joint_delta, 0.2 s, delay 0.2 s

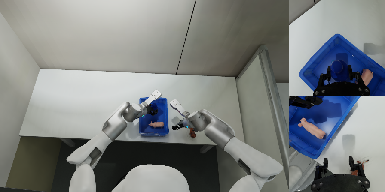R joints 88 41 -101 -88 96 55 -9, 500 -138 118, 25 23 -94, 68 -73 0, 53. L joints -55 19 57 -71 -49 55 -3, 592 14 109, 48 -43 -77, -66 -75 1, 42. Camera 77 38 1297, 45 3 -89, 8 -100 1

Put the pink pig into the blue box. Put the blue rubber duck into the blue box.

R477563528447707459258500 L487446549614533423453458
